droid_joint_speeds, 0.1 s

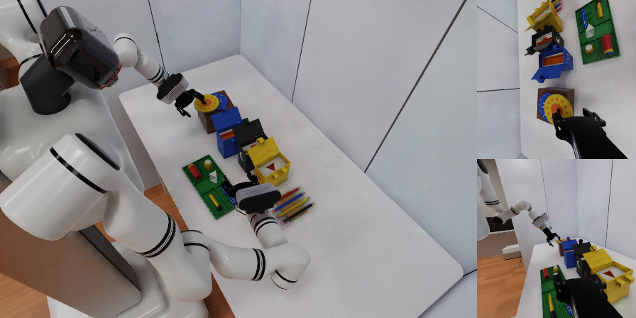R joints 23 115 -55 -38 -105 -95 64, 315 -85 120, 19 93 -32, 97 -23 -10, 66. L joints 1 -106 100 114 157 76 -109, 349 268 100, 51 -5 -86, -86 7 -51, 66. Camera 66 -501 847, 31 52 -80, 85 -52 0

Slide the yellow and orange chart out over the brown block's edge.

[0.00, 0.00, 0.00, 0.00, 0.00, 0.00, 0.00, 0.00, 0.93, -0.06, 0.21, 0.39, 0.20, -1.01, 0.29, 0.00]
